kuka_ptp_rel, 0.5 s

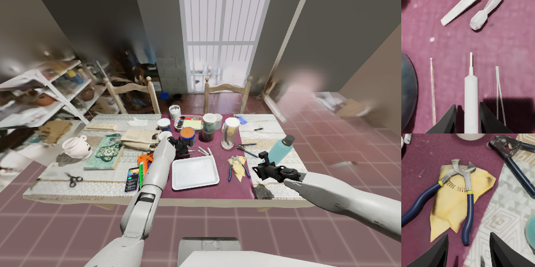R joints -23 -71 61 115 -73 -22 -22, 489 -265 150, 61 26 -75, 40 -92 0, 39. L joints 26 11 -10 -56 -47 -2 65, 697 175 23, 25 -46 -85, -97 -14 -21, 23. Torso joints -205. Base. Camera 159 61 827, 66 1 -75, 0 -100 -1

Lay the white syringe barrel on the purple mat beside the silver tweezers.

R: GRIP(39.5)
L: PTP_REL {A1 -0.78, A2 2.95, A3 -0.72, A4 -13.02, A5 3.43, A6 11.03, A7 15.35}
L: GRIP(39.6)
